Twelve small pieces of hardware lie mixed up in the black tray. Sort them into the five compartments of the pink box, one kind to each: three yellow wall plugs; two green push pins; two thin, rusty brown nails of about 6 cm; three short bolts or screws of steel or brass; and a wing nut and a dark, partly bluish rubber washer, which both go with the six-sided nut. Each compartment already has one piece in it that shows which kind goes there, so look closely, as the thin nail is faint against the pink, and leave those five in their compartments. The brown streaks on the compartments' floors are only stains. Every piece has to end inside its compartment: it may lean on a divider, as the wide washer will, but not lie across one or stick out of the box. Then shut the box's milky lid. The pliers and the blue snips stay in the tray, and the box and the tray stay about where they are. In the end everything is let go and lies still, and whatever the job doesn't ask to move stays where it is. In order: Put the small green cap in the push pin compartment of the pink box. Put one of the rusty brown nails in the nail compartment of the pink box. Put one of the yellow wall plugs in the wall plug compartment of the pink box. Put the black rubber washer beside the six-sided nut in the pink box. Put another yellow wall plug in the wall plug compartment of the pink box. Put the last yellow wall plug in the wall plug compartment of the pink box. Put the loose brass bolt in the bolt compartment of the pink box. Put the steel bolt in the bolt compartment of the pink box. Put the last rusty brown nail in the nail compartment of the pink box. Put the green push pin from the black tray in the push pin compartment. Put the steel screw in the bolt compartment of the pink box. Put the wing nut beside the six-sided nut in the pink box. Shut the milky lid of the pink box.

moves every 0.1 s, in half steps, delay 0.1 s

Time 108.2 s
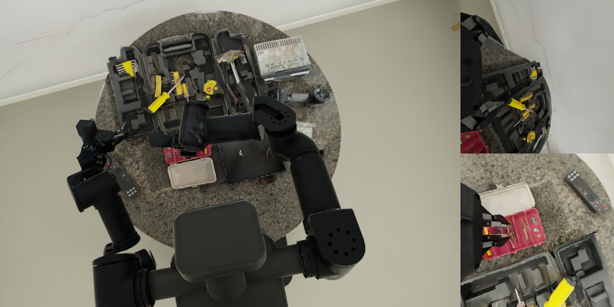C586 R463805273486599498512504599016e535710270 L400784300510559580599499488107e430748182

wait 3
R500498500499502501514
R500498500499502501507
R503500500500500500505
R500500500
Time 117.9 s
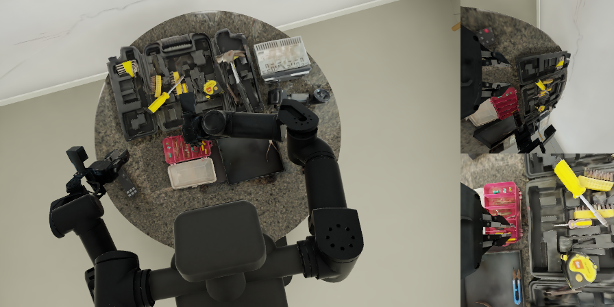C586 R472803284500600500599500517014e549717268 L410787267539569561589455494038e422743166

L524512454481508488500
Re496490507 L530514459481508488500
Re496488507 L544518451478512482500e470486491
R500496506 L534516461483510486500e473486491
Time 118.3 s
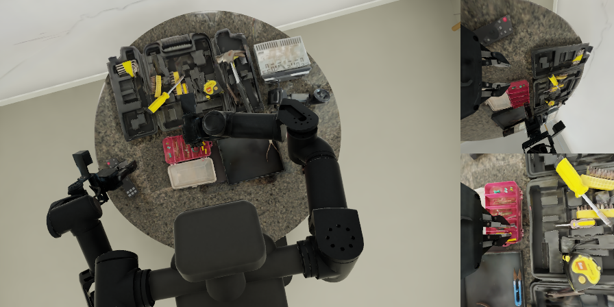C586 R473804283500600500599500517014e549717269 L418790258552571548582443496038e418742165

L529526461481508488500
L547530459478510482500
L539524468481508485500
L538524478483508486500
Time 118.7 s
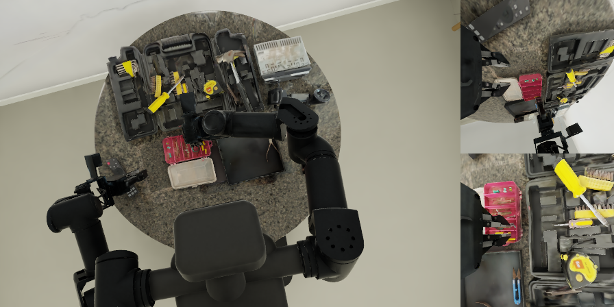C586 R473803284500600500599500517014e549716269 L426795250561571535576435499038e414740166

L542528482481510485500
L541526483483510486500
L515516490489504495500
L513516495491504495500
